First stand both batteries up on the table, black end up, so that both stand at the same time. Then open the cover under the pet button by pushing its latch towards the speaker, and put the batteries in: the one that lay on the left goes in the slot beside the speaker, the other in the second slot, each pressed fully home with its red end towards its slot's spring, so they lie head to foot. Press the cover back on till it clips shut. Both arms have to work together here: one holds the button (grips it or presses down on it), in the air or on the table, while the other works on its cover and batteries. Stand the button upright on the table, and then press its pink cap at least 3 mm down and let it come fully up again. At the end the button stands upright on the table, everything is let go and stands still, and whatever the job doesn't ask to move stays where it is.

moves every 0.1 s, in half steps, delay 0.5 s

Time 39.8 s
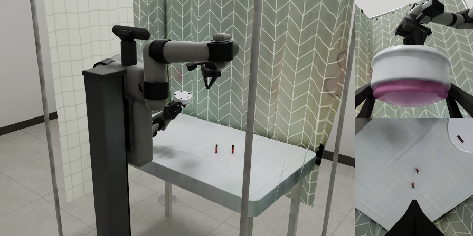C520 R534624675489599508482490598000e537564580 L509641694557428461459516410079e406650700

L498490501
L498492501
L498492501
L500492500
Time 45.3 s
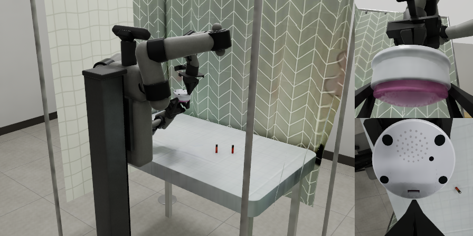C520 R513634687489599508580504560000e538559610 L508638694547424456430499428079e405647702

hold
hold
R496502498
R496502498
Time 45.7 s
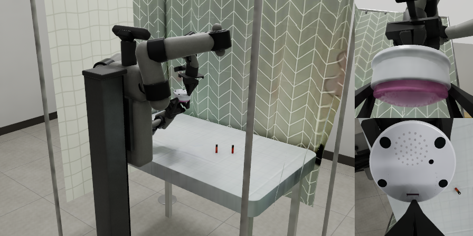C520 R513636687489599508580504560000e538559611 L508638694547424456430499428079e405647702

hold
hold
hold
hold
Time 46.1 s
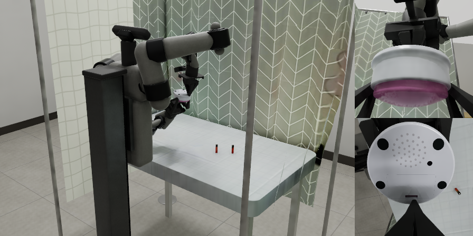C520 R513635687489599508580504560000e538559611 L508638694547424456430499428079e405647702

hold
R498500501
R497500503
R494500505
R494498508
R492500509
R490500510
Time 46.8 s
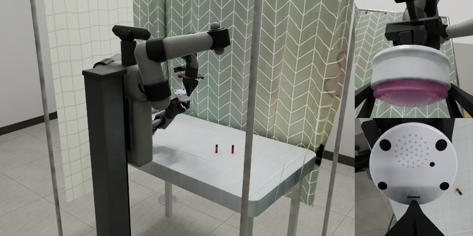C520 R513636687488599508580505559000e537558612 L508638694547424456430499428079e405647702

R486500511e490492513
R485498513e490490513
R485496513
R486498511 L499500496
